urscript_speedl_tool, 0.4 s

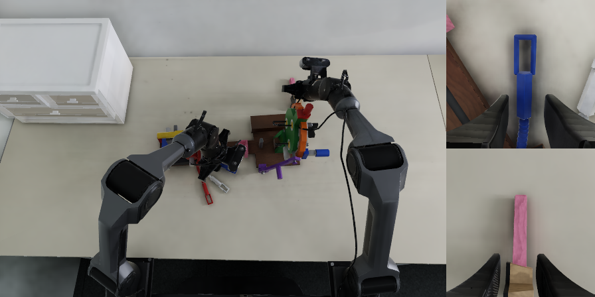R 206 925 564, -20 84 51, 97 22 2, 28. L -51 968 338, 13 99 0, -44 6 -90, 27. Camera 989, -4 93 37, 100 4 0

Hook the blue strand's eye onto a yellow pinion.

speedl(in_tool([0.000, 0.000, 0.000, 0.00, 0.00, 0.00]), a=5) # right
rq_move(181) # right
speedl(in_tool([0.001, 0.001, 0.004, 0.00, 0.00, 0.00]), a=5) # left
rq_move(182) # left
